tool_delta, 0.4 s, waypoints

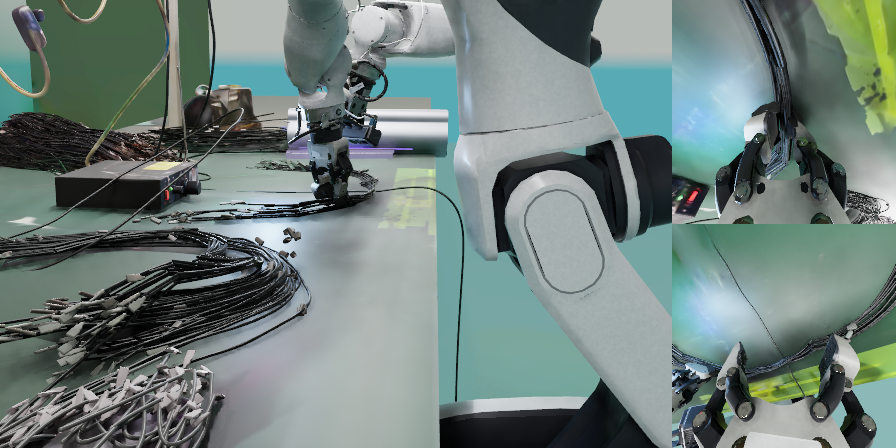R 0 196 1740, -36 92 12, 49 8 87, 100. L 1 272 1494, 14 98 13, 70 -1 -71, 9. Camera 292, 0 21 98, 100 0 0

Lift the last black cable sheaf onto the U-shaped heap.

L516513341503522479491
